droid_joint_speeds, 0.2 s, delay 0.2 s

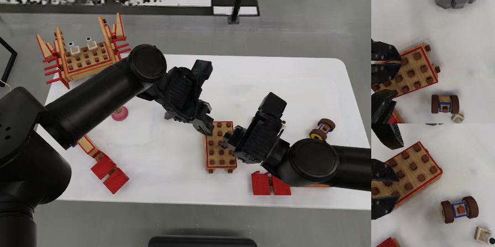R joints -70 -37 95 -116 -149 -26 -74, 407 -50 91, 19 5 -98, -52 -84 -14, 26. L joints 104 154 98 -66 132 66 37, 461 24 95, -4 -35 -94, -35 -87 34, 3. Camera 213 86 740, 39 1 -92, 2 -100 0

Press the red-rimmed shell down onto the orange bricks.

[-0.05, -0.02, 0.01, 0.01, -0.23, -0.12, 0.07, 0.89, -0.07, 0.27, -0.11, 0.38, 0.23, 0.06, 0.20, 1.00]
